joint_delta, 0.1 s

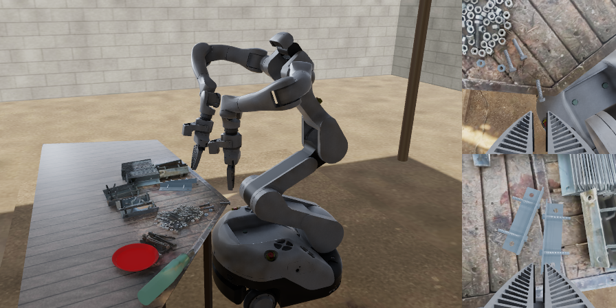R joints 54 -42 -129 -132 154 7 -62, 415 -89 89, 26 0 -97, 0 -100 0, 12. L joints -45 64 115 -130 -147 50 63, 321 184 90, 0 0 -100, -50 -87 0, 18. Base. Camera 877 1780 854, -31 -89 -34, -94 33 0

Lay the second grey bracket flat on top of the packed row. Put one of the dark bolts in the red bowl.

R500500500500500500500499 B509497500
